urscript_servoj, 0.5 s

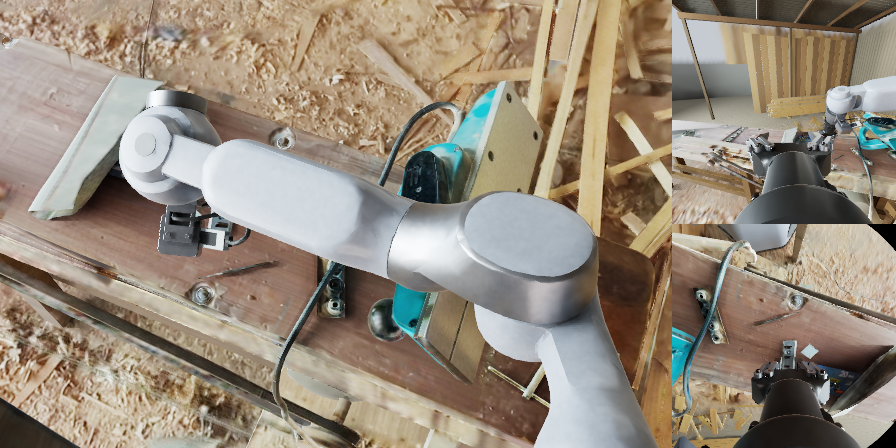R joints -165 -92 117 55 -35 18 -74, 623 75 12, 31 -4 -95, 15 99 1, 30. L joints 100 -62 -73 -136 -41 33 21, 420 330 258, 93 -26 -25, -26 -96 0, 90. Camera 121 -26 941, 44 -4 -90, -10 -100 0
servoj([-2.8883, -1.5991, 2.0445, 0.9540, -0.6167, 0.3220, -1.2892]) # right
rq_move(171) # right
servoj([1.7432, -1.0777, -1.2765, -2.3656, -0.7232, 0.5828, 0.3625]) # left
rq_move(0) # left

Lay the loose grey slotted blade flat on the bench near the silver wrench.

servoj([-2.8270, -1.5471, 1.9520, 1.0291, -0.5270, 0.2771, -1.2613]) # right
rq_move(255) # right
